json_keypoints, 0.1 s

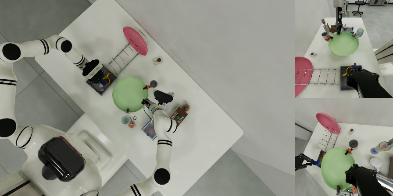R 431 -65 122, 10 42 -90, 36 -86 -36, 4. L 343 188 139, -2 -49 -87, -100 1 1, 11. Camera 368 -105 1354, 6 4 -100, 68 -73 1
{"right": {"points": [419.6, -115.4, 230.4, 427.2, -55.0, 126.3, 435.7, -75.4, 117.8]}, "left": {"points": [344.4, 246.2, 243.8, 326.9, 187.6, 139.4, 358.3, 187.4, 139.0]}}

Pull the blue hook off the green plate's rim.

{"right": {"points": [419.6, -115.4, 230.4, 427.9, -56.6, 125.6, 435.1, -73.9, 118.5]}, "left": {"points": [325.6, 259.5, 232.4, 311.6, 201.3, 127.9, 331.6, 200.6, 127.6]}}
